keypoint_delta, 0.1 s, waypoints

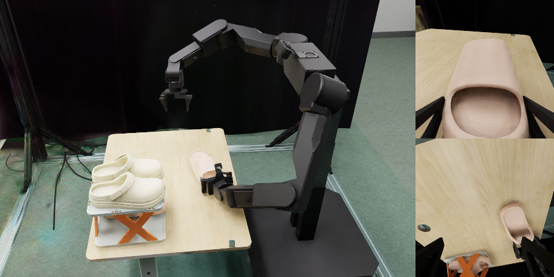R -147 919 1590, 4 98 -22, 99 -7 -13, 98. L 17 1089 1295, -37 21 90, 93 0 38, 94. Camera 1122, 0 56 83, 100 0 0

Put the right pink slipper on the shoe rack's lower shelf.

R500500499495499501504500501 L500480501465498486541498518
